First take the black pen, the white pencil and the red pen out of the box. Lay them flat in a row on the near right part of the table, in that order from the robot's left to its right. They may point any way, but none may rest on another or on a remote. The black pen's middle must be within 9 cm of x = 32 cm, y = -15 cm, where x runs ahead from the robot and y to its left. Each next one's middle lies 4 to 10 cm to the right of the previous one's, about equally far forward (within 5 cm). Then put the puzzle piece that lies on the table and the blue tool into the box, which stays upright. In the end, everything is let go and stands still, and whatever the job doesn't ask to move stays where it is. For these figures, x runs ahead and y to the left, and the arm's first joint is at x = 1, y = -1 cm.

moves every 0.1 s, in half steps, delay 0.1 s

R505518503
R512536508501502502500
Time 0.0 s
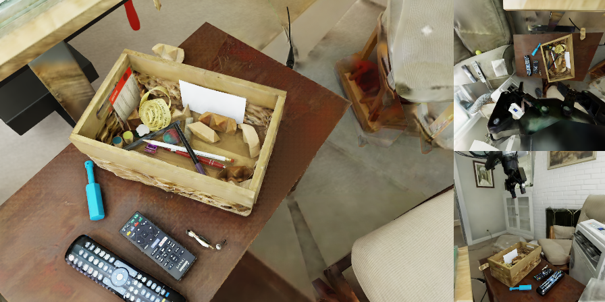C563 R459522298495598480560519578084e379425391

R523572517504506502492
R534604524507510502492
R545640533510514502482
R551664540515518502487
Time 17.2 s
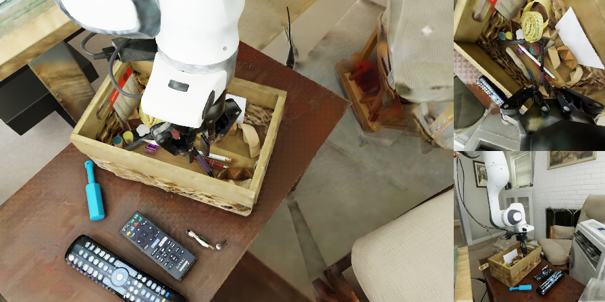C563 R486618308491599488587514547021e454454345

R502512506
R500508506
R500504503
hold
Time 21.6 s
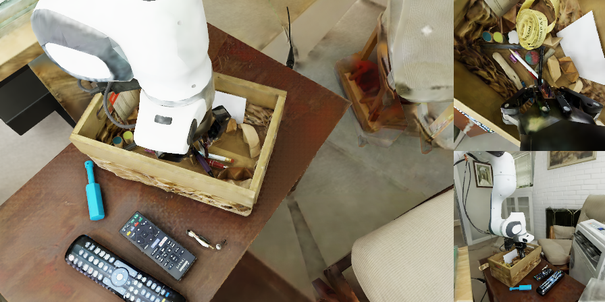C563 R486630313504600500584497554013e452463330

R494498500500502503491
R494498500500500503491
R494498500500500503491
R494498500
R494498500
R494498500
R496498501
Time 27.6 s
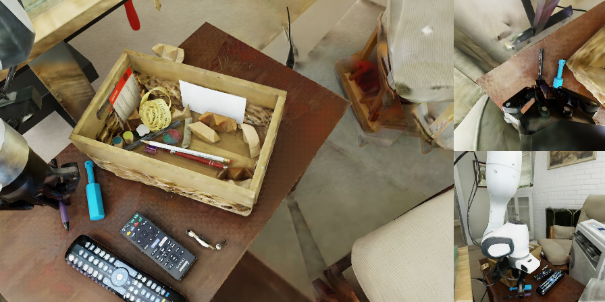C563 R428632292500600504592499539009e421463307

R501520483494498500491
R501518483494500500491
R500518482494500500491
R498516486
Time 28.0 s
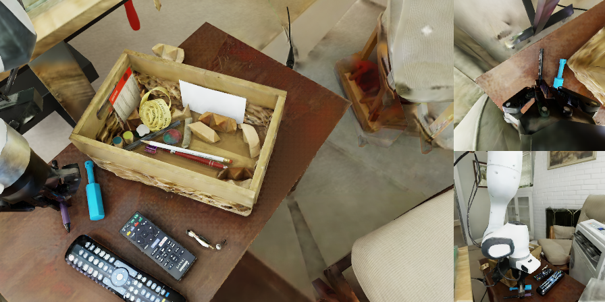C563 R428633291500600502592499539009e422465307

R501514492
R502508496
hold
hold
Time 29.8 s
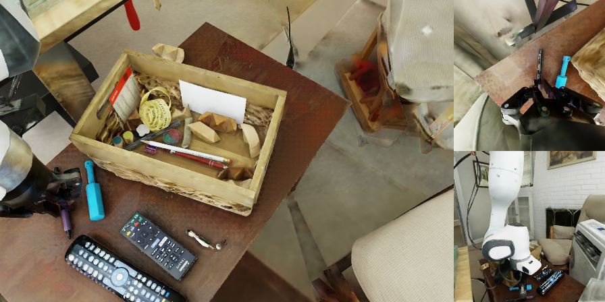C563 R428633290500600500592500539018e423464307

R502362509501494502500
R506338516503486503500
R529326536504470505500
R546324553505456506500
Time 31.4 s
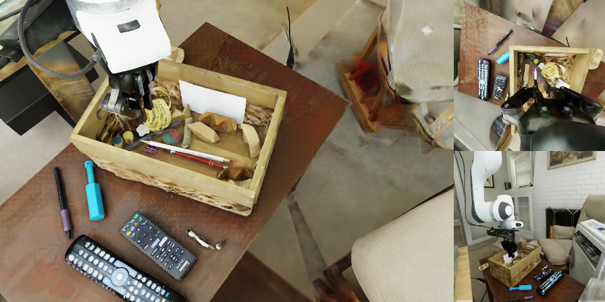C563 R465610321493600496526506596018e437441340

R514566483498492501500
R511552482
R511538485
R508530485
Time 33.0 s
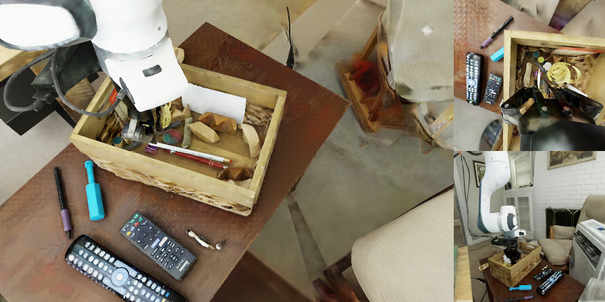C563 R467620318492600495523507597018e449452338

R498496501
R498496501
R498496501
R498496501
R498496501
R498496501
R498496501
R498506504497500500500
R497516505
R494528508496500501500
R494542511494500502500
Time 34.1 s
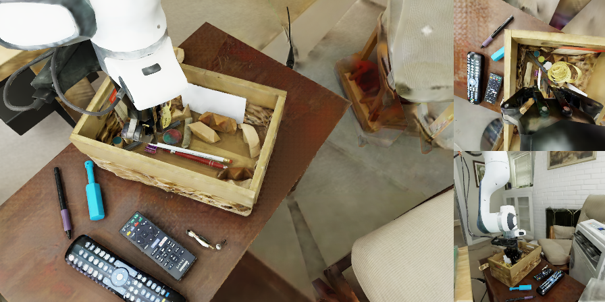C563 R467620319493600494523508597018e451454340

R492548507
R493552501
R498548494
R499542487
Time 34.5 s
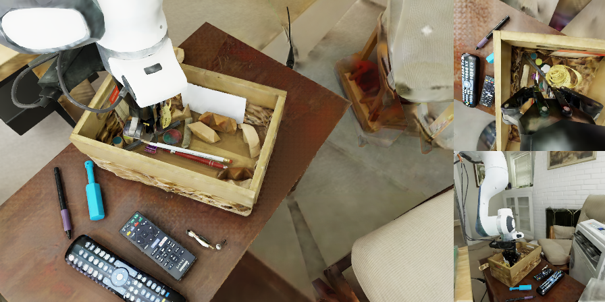C563 R466624321492599493522509597018e457458344

R501534486
R501528486
R501522489
R502520490
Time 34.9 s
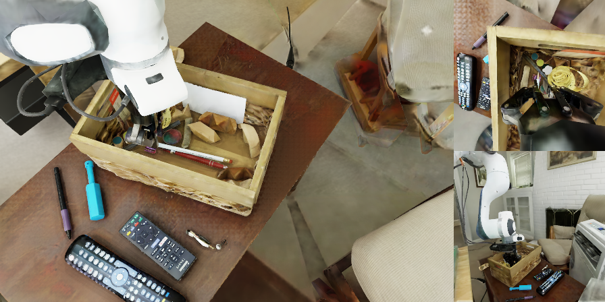C563 R466628320492599492522509597018e460462345

R502516493
R502514493
R502514493
R502514493
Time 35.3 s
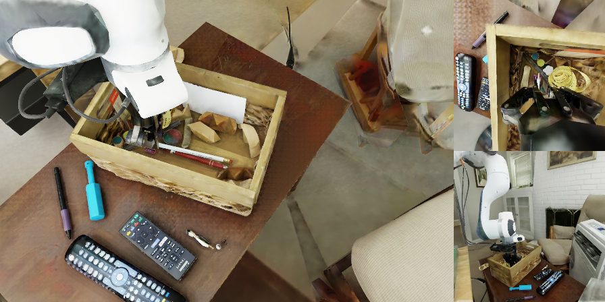C563 R466628320492599492522509597018e461463345

R500512494
R500510497
R500506497
hold
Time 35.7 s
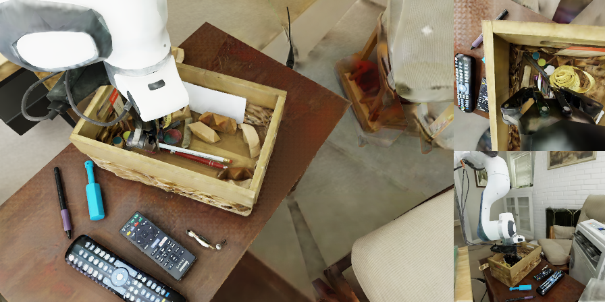C563 R466630319492599492523510597018e462464345

hold
hold
hold
hold
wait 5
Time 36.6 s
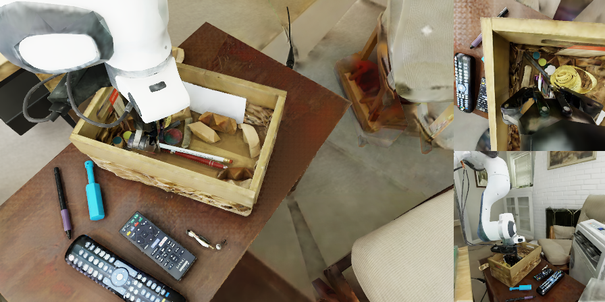C563 R466630319492599491523510597018e462464345

R498496501500500500483
R498496501500500500483
R498498501500500500486
R497498503498500501494
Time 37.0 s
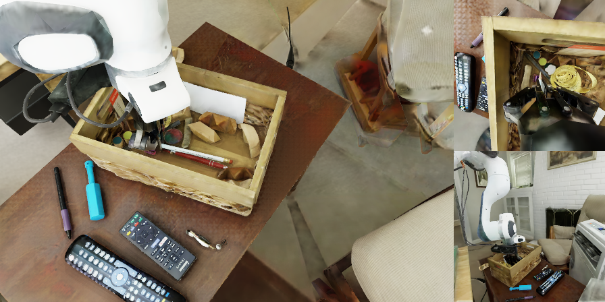C563 R466630319492599491522510597006e462464345

R497498503498500501494
R497498503500500500494
hold
hold
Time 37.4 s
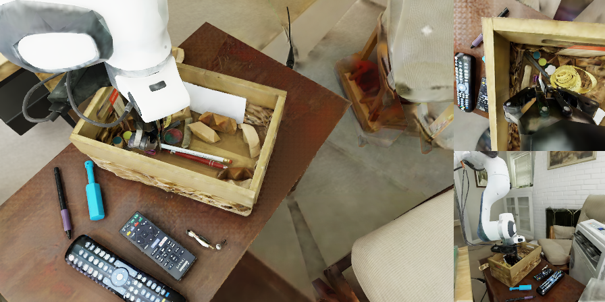C563 R466630319492599491522510597006e462464345

hold
hold
hold
hold
hold
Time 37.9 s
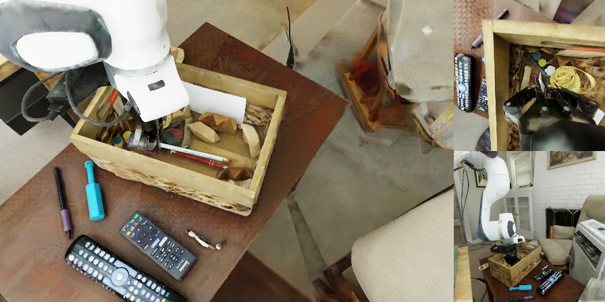C563 R466630319492599491522510597006e462464346

hold
R500496500
R500492500
R500486500
R500482500
R500480500
R499480498
R496486498
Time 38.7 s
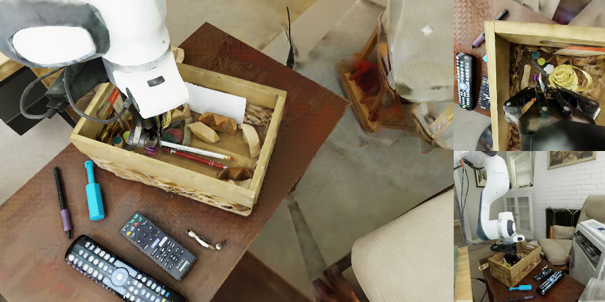C563 R467628320493599492523510597006e461462346

R495490497
R493494495
R492496494
R492498494
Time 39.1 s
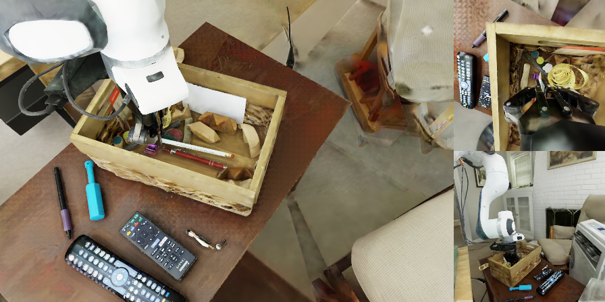C563 R467627320494599492523510597006e460461346

R492498494
R492498494
R496498495
hold
hold
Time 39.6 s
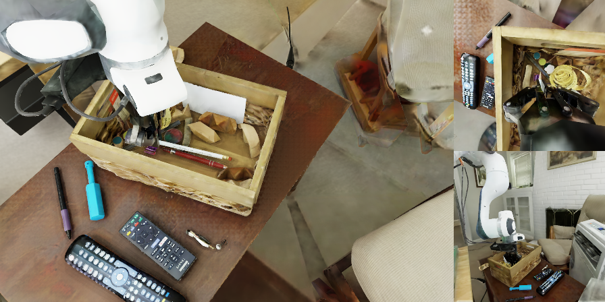C563 R466627319492599491523511597006e460461346

R501500504
R501502504
R503502503
hold
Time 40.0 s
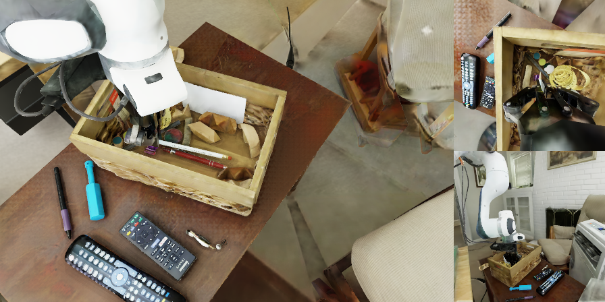C563 R466626319492599491522510597006e459460345

hold
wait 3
R500492497
R502482499
R500458500
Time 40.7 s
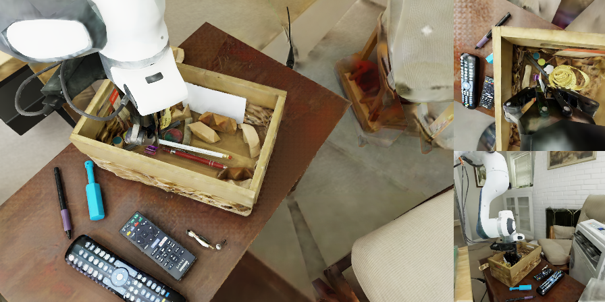C563 R466626319492599491522510597006e458459345

R500436500
R496406501502506499494
R490384501502510499494
R478368496505516496494
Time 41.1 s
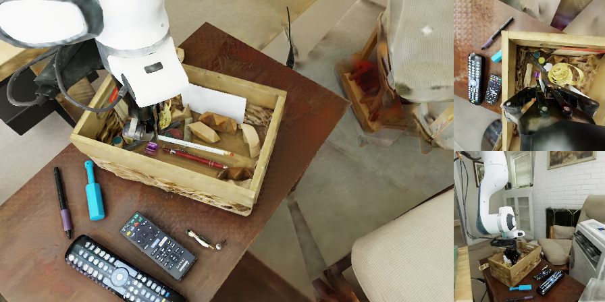C563 R467620318491599491524511597006e451452343

R467362492505522496494
R433366478506532495494
R407372469506540495494
R371414456505550493494
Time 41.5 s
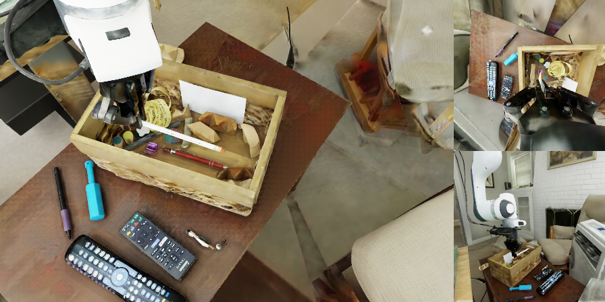C563 R461600313492600495539508592006e428436341

R349452446503558492494
R341502439502564490494
R346538435504566489494
R362572432501564486494
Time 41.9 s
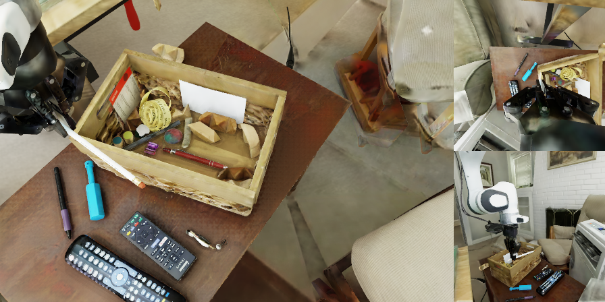C563 R440594305492600498561506579006e413430342

R370598430501560486494
R392628437499550487494
R411648440499542490494
R442652452499526493494
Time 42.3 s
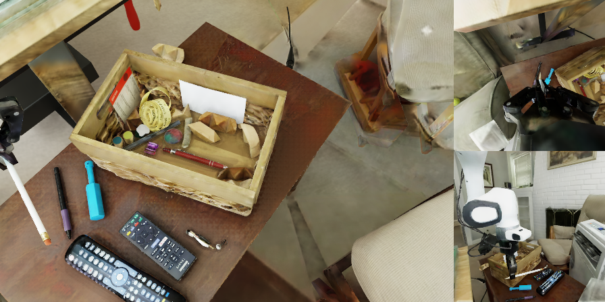C563 R417606296498600501583501555006e409439327

R468650464499516496494
R489632475497506497494
R499614480
R500592482
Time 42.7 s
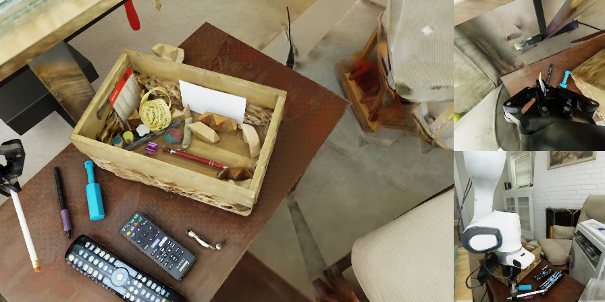C563 R413623294500600503587499550006e411453311

R501574483494500500494
R501558483493500501494
R501548486493500501494
R499538487493500501494
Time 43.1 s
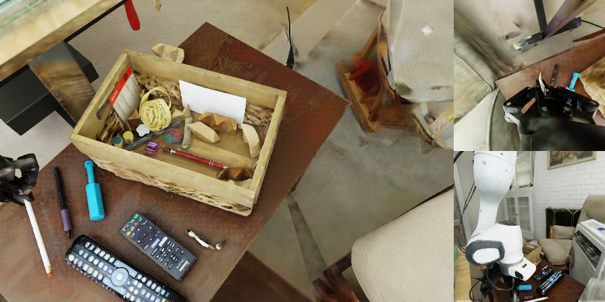C563 R414630293500600503587498549006e413462305

R498532489493500501494
R496526490493500501494
R496522490
R496520490
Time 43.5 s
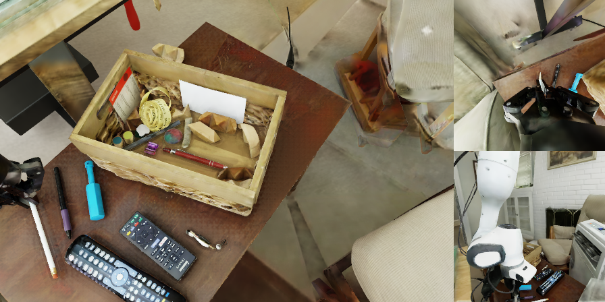C563 R414632293500600503587498549006e414464304

R495518488
R494516490
R494516490
R495514494
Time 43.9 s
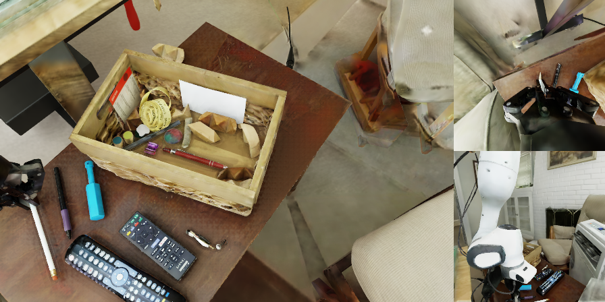C563 R414633292500600501587499549006e415466304

R497512497
R499508498
hold
hold
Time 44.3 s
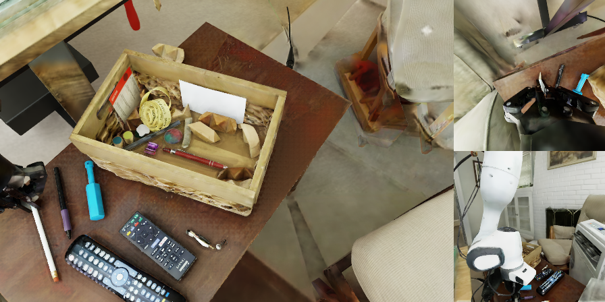C563 R413635292500600500587500550006e417468303

R499496498
R500494500
R500494500
R501494502
R501494502
R501494502
R501494502
R501494502
R501494502502500499515
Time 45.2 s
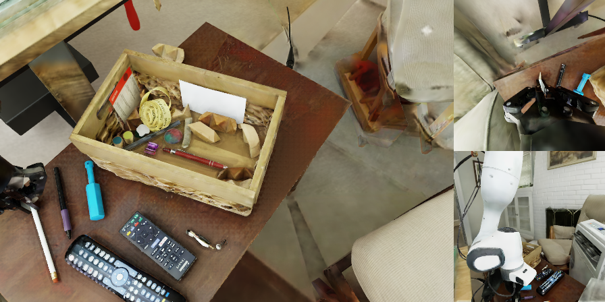C563 R413635291500600499587501550006e417468303

R500496503503500500515
R501478504503500500514
R500462506
R505426509
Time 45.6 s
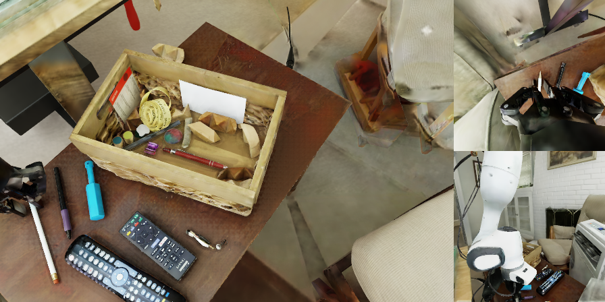C563 R413634291500600499587501549021e417466304

R509396511503496500500
R534364518501488502500
R555342526503482503500
R592342542501472504500
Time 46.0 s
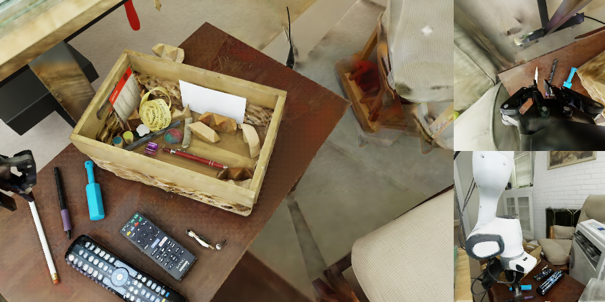C563 R417619291501600499585500552021e414452314

R621350551500466506500
R646376561498458507500
R661400566497456508500
R670428564497456508500
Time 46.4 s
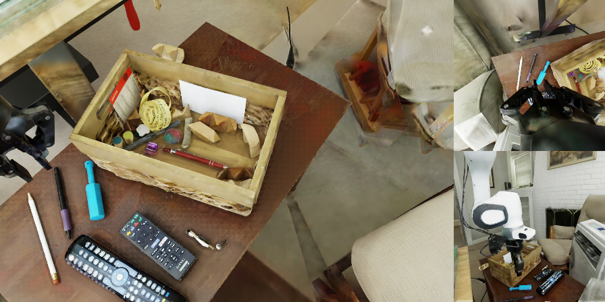C563 R434602296500600498574501567021e414437330

R674448563495458507500
R677476558495460507500
R681498549495460507500
R673544537495464507500
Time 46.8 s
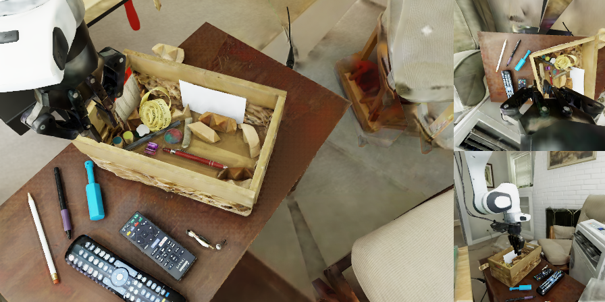C563 R459594307499600496555504584021e420432343

R665584528494466505500
R625624516497472505500
R589650502498480507500
R556644491498486504500
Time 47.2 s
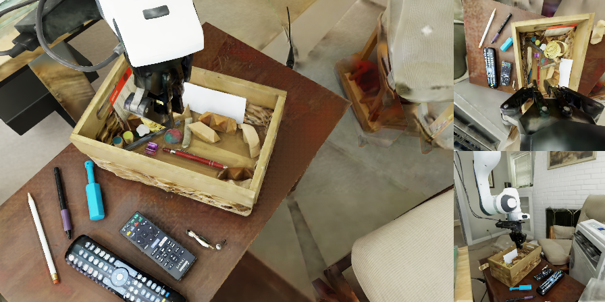C563 R480599313498600493537507592021e432437343

R537630484498492501500
R527602485
R524580487
R523558490
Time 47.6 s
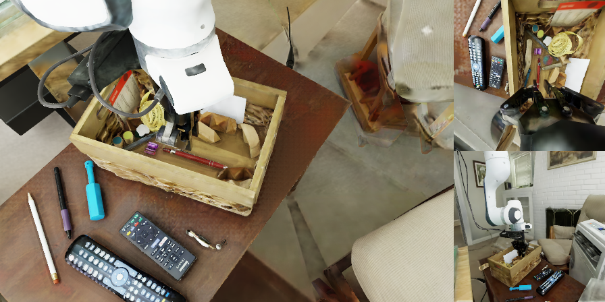C563 R483615312497600493532507595021e445449337

R522544494
R519534497
R517528498
R516524500
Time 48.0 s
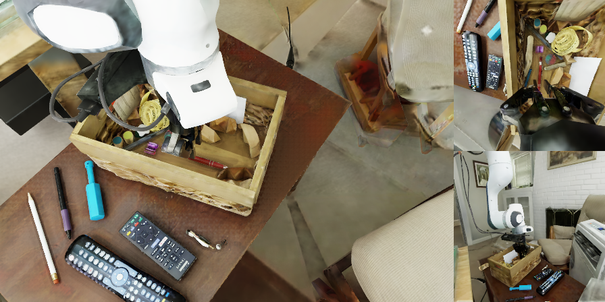C563 R484619311497600493531507595021e449453336

R514522501
R514522501
R514520501
R511520501
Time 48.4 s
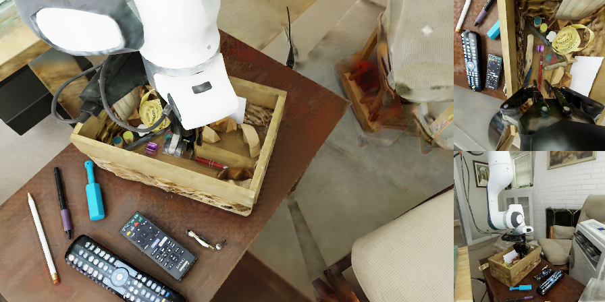C563 R485620311497600493532508595021e450454336

R508516501
R504510499
hold
hold
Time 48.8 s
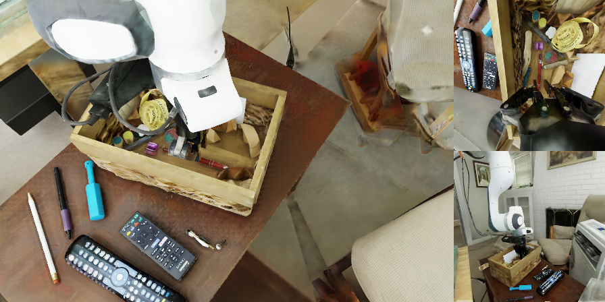C563 R486622311497600492533508594021e452457336

R499494498
R498494501
R498494501
R498494501
R498494501
R498494501
R498494501
R498494501
R494510508
R491526514
R491538514
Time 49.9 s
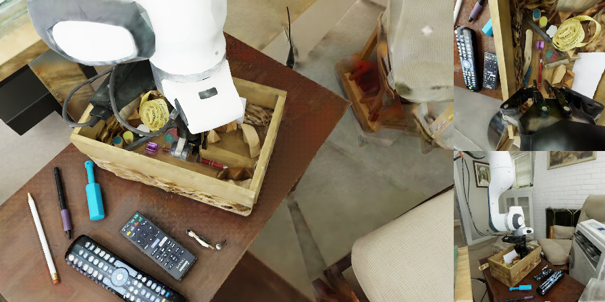C563 R486622311498600492533508594021e452457336

R491550511
R494552505
R498550501
R502542496
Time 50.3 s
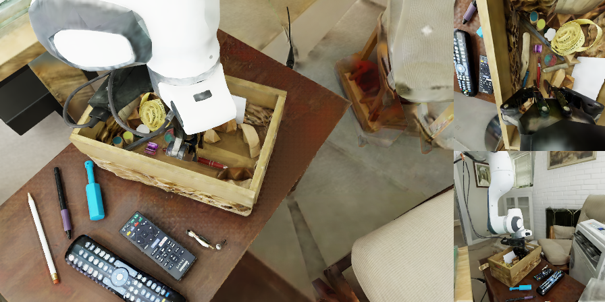C563 R484626313497600493533508594021e454460337

R505534493
R505528493
R506524495
R506520495
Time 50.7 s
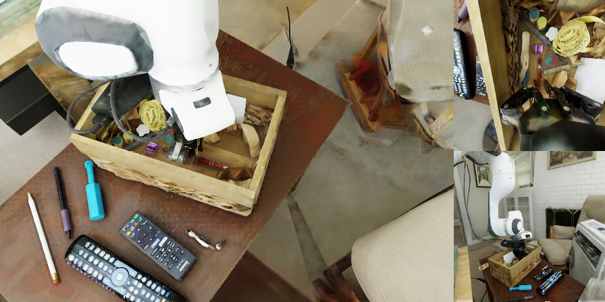C563 R484629313497600493532508594021e456462336

R505518496
R505518496
R505518496
R503516497
R503514497
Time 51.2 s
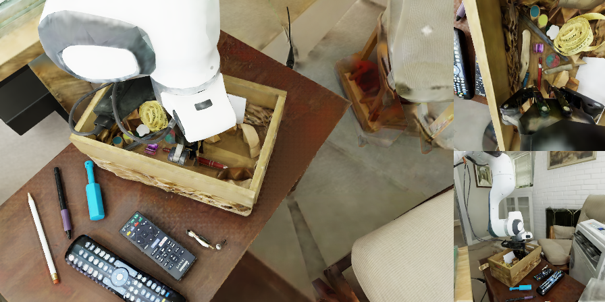C563 R485630312497600492532508594021e457464337

R502508499
hold
hold
R500496500
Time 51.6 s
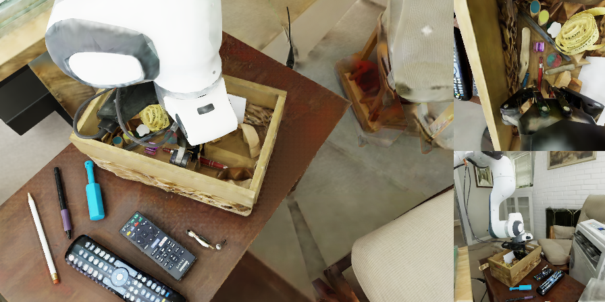C563 R485632312497600492533508594021e458465337

R500496500
R498496501
R498496501
R498496501
R498496501
R498496501
R498496501
R498496501500500500479
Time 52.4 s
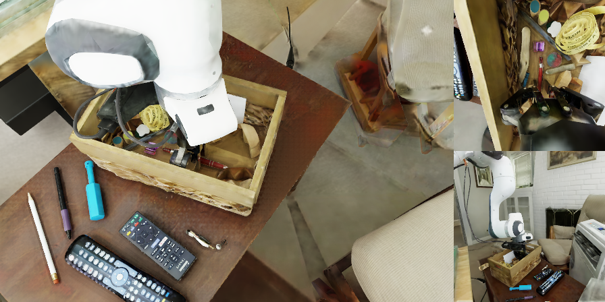C563 R485632312497600492533508594021e458465337

R498496501500500500479
R498496501500500500483
R498496501500500500491
R498496501500500500491
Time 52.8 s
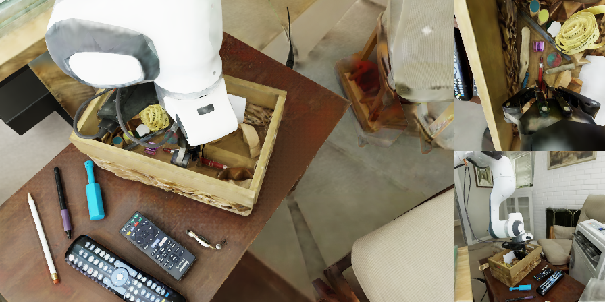C563 R485632312497600492533508594010e458465337

R498496501500500500491
R498496501
hold
hold
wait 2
